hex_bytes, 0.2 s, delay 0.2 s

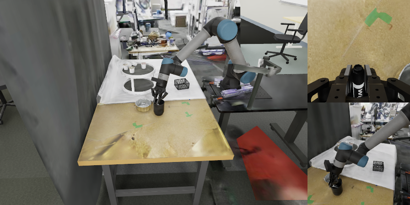R 19 742 1126, -27 87 -42, -84 0 54, 16. Camera 870, 0 56 83, 100 0 0

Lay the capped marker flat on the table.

9448006727F2800800FFF
